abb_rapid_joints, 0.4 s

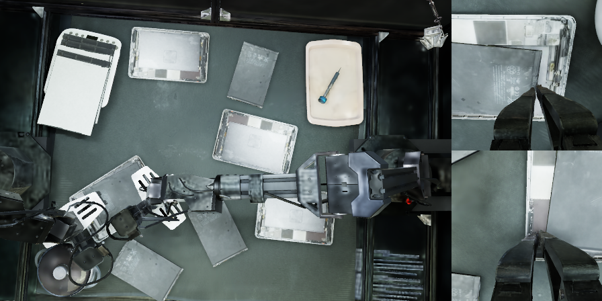R joints 2 43 -20 14 48 -41, -65 123 17, -19 32 -93, 80 59 4, 0. L joints -27 -9 58 0 39 27, -89 275 26, -2 -5 -100, -59 81 -3, 0. Camera 6 -12 840, 7 -6 -100, 0 -100 6
T_ROB_R: MoveAbsJ [2.2,42.5,-20.4,13.9,47.5,-41.3], vmax, fine, tool0;
T_ROB_R: g_MoveTo 0.0;
T_ROB_L: MoveAbsJ [-26.7,-9.2,57.5,0.3,38.7,26.6], vmax, fine, tool0;
T_ROB_L: g_MoveTo 0.0;

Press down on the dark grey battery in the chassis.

T_ROB_R: MoveAbsJ [1.5,42.6,-20.5,14.3,48.2,-42.1], vmax, fine, tool0;
T_ROB_R: g_MoveTo 17.9;
